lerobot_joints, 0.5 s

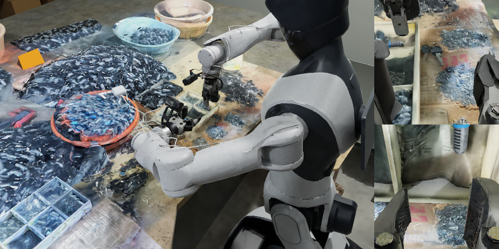R joints 28 -62 -27 -91 43 56 61, 428 -121 65, 0 1 -100, -4 -100 -1, 41. L joints 5 -42 15 -81 49 -51 51, 397 66 135, -14 -99 0, -99 14 0, 57. Camera -132 896 928, 42 -63 -65, -83 -56 1
{"right_j1.pos": 28.5, "right_j2.pos": -62.2, "right_j3.pos": -27.4, "right_j4.pos": -90.7, "right_j5.pos": 42.6, "right_j6.pos": 56.1, "right_j7.pos": 60.6, "right_grip.pos": 34, "left_j1.pos": 5.3, "left_j2.pos": -41.6, "left_j3.pos": 15.4, "left_j4.pos": -81.1, "left_j5.pos": 49.2, "left_j6.pos": -51.4, "left_j7.pos": 51.1, "left_grip.pos": 47}

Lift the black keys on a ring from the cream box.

{"right_j1.pos": 43.2, "right_j2.pos": -67.3, "right_j3.pos": -44.1, "right_j4.pos": -101.4, "right_j5.pos": 90.5, "right_j6.pos": 57.4, "right_j7.pos": 24.9, "right_grip.pos": 36, "left_j1.pos": 5.3, "left_j2.pos": -41.6, "left_j3.pos": 15.4, "left_j4.pos": -81.1, "left_j5.pos": 49.2, "left_j6.pos": -51.4, "left_j7.pos": 51.1, "left_grip.pos": 49}
